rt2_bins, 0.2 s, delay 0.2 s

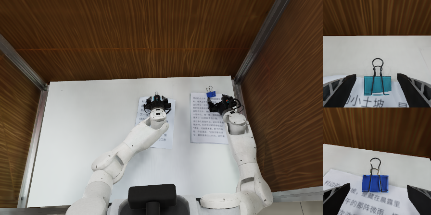R 576 -355 56, 85 17 -50, 20 -98 1, 80. L 607 -23 34, 82 0 -58, -1 -100 -1, 59. Camera 34 -26 1227, 40 -2 -92, -5 -100 -1

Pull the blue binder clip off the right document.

0 128 128 128 128 128 128 0 116 129 135 127 120 125 63
